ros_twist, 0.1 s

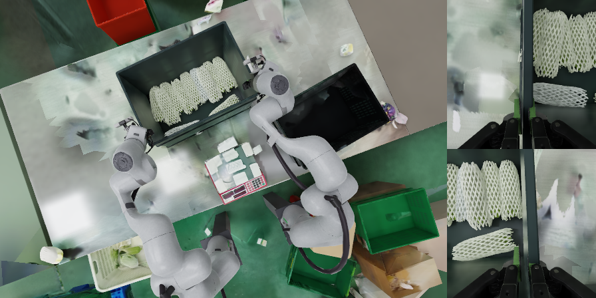R 821 -251 324, 45 3 -89, 5 -100 0, 12. L 769 341 334, 44 -2 -90, 11 -99 8, 12. Camera 493 22 1355, 6 -2 -100, -37 -93 -1

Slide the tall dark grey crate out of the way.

right_twist: {linear: {x: -0.005, y: -0.030, z: 0.000}, angular: {x: 0.00, y: 0.00, z: 0.00}}
right_gripper: {position: 0.000}
left_twist: {linear: {x: 0.012, y: -0.033, z: 0.008}, angular: {x: -0.02, y: 0.00, z: 0.03}}
left_gripper: {position: 0.000}
